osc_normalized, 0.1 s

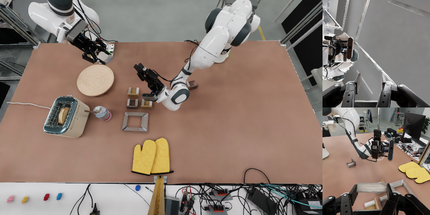R 332 -278 373, 34 79 -52, 93 -36 6, 63. L 410 -94 407, -34 -58 74, 38 64 67, 44. Camera 828 28 931, -35 -1 -94, 0 100 -1

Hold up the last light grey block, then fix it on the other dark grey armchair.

[0.019, 0.057, 0.057, 0.027, -0.009, -0.022, 0.50, 0.000, 0.000, 0.000, 0.000, 0.000, 0.000, 0.01]
